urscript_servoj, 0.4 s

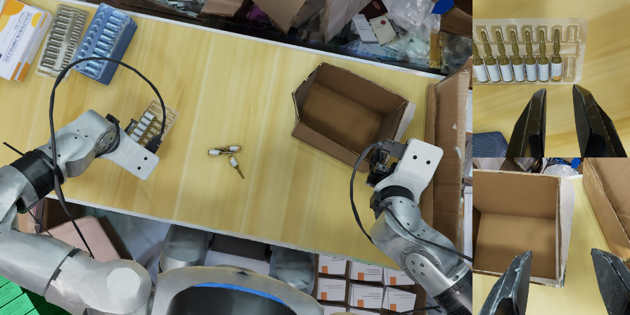R joints -13 -85 28 -42 108 8 -56, 270 -221 159, 70 -13 -70, -19 -98 0, 46. L joints -60 88 -87 -12 4 6 -53, 210 255 49, 0 2 -100, -92 40 1, 19. Camera 154 24 866, 9 1 -100, 18 -98 0
servoj([-0.2188, -1.4911, 0.4883, -0.7311, 1.8847, 0.1469, -0.9796]) # right
rq_move(112) # right
servoj([-1.0433, 1.5349, -1.5259, -0.2127, 0.0661, 0.1003, -0.9288]) # left
rq_move(197) # left

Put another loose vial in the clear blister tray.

servoj([-1.0463, 1.5387, -1.5187, -0.2198, 0.0576, 0.0965, -0.9332]) # left
rq_move(194) # left
